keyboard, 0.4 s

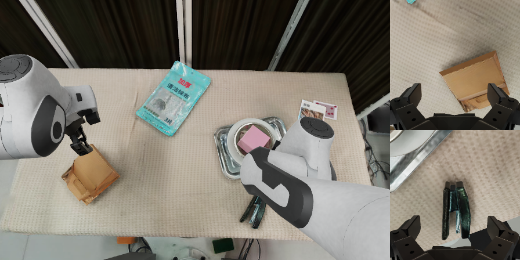R 212 807 112, -12 95 -28, 87 -3 -49, 85. L -308 702 259, 0 100 0, 37 0 -93, 85. Camera 892, 0 93 37, 100 -1 0

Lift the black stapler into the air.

R> f3 s2 L> x1
